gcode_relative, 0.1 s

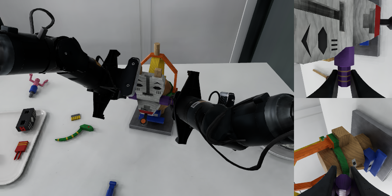R 386 -93 127, 84 23 -49, -53 17 -83, 15. L 414 47 141, 52 -38 -77, -76 21 -61, 15. Camera -2 -21 470, 76 1 -65, 0 -100 -1

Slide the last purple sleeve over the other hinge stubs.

T1 G91 G1 X-1.7 Y-1.0 Z0.7 A0.0 B-0.1 C-0.2 S30.5
T2 G91 G1 X-2.2 Y-1.1 Z0.9 A0.0 B0.0 C0.0 S31.7
